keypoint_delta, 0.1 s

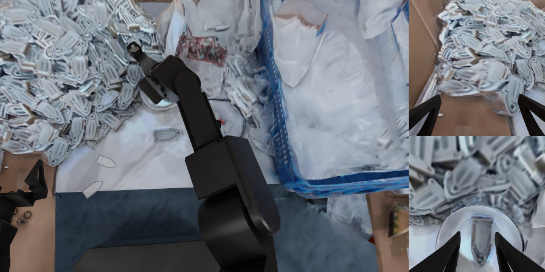R -94 626 318, -27 91 32, 69 -5 72, 44. L -409 614 94, -6 35 94, 100 1 6, 99. Camera 685, 5 96 27, 100 -5 0

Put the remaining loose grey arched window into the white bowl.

R517481473500504476491503495 L500500500504500500496500500
